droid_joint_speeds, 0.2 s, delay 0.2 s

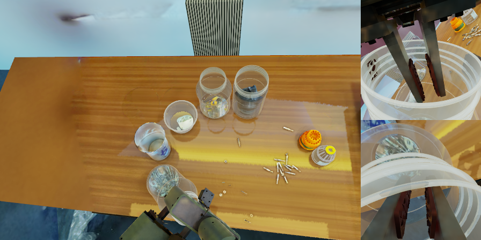R joints 126 -121 37 82 9 -93 -87, 369 70 147, 31 43 -85, -39 -76 -53, 11. L joints -49 -101 142 -117 69 9 17, 354 64 167, 85 -53 -6, -39 -54 -74, 71. Camera 325 -27 800, 36 21 -91, 16 -97 -16

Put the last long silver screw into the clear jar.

[0.06, -0.06, 0.07, 0.40, 0.01, -0.49, 0.04, 0.87, 0.00, 0.00, 0.00, 0.00, 0.00, 0.00, 0.00, 0.33]
